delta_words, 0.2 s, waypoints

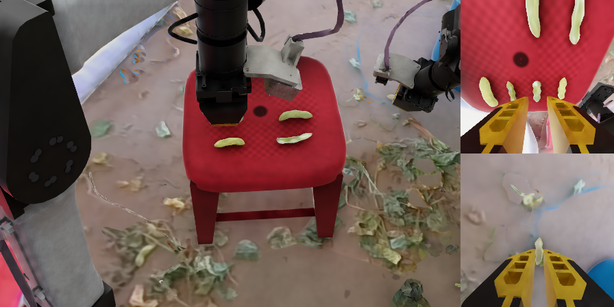R 320 658 557, -22 88 42, 42 -30 86, 11. L -35 432 354, -5 100 -6, 4 -5 -100, 27. Camera 687, -5 84 54, 100 6 0

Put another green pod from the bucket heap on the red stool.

R left 3 up 81 near 11 tipaway 2 close 3 L left 20 up 27 near 1 tipaway 3 ccw 3 tipright 2 open 1
